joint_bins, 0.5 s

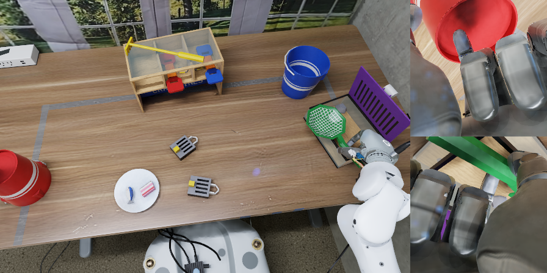R joints -80 -15 8 -129 -73 -52 40, 423 -448 74, 23 5 -97, -37 93 -4, 15, tips -53 -149 231, -51 -174 232, -23 -143 136, -2 -144 133, 17 -150 125. L joints 77 58 -37 -87 34 -54 -40, 418 506 162, 1 17 -98, 100 -7 0, 34, tips -79 141 219, -80 186 221, -45 148 126, -24 151 123, -4 157 116. Camera 158 3 772, 46 -6 -89, -15 -99 -1

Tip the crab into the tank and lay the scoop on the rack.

132 123 142 137 142 139 126 0 128 128 128 128 128 128 128 128 128 128 128 128 128 128 128 128 128 128 128 128 128 128 91 128 128 128 128 128 128 128 128 128 128 128 128 128 128 128
